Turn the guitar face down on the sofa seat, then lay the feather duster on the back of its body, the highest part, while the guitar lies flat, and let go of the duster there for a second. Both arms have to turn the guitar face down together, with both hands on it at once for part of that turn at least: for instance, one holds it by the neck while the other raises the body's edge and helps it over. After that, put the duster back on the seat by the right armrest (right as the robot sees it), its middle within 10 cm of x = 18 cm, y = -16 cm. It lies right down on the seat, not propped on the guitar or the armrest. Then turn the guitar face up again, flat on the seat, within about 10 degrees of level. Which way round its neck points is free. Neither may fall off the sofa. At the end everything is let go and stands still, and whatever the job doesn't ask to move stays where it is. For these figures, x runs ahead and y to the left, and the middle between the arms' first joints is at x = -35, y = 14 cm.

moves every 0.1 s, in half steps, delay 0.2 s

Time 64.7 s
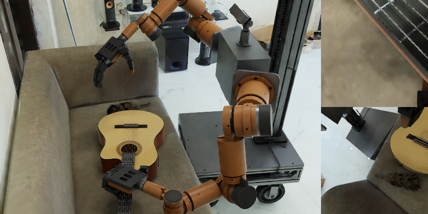C534 R448728660550586500586450496150e523642737 L456805528496600504400496496026e571782512

L534488497498510500540
L528436499498518500533
L518384498498526500516
L502382496498534502500
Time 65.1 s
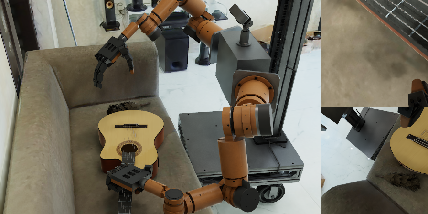C534 R448728660550586500586450496150e523642737 L463801528500600500400500506096e570780503

L490396497498538502500
L488428497498526502500
L492456497498514502500
L498480502500506500500
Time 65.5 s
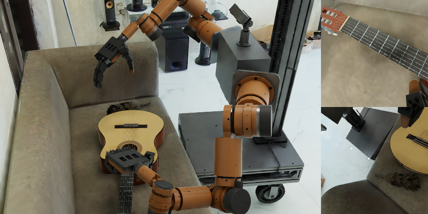C534 R448728660550586500586450496150e523642737 L463779528500600499405501530106e557771488

L498496500
hold
hold
hold
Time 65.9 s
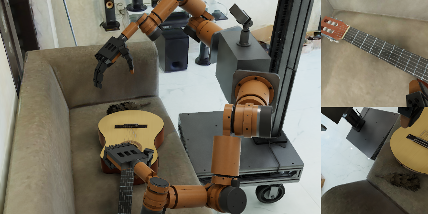C534 R448728660550586500586450496150e523642737 L463774528500600499406500534106e552767486

hold
hold
hold
hold
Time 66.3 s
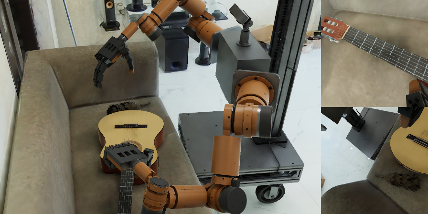C534 R448728660550586500586450496150e523642737 L463775528500600499406500534106e552767486

hold
hold
hold
hold
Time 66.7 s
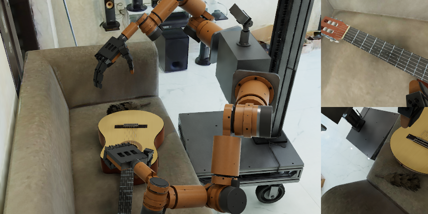C534 R448728660550586500586450496150e523642737 L463775528500600499406500534106e552767486

hold
hold
hold
hold
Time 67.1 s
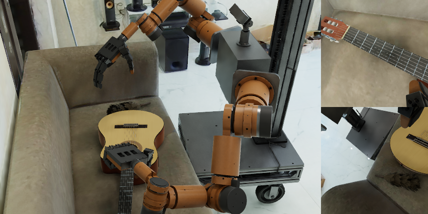C534 R448728660550586500586450496150e523642737 L463775528500600499406500534106e552767486

done
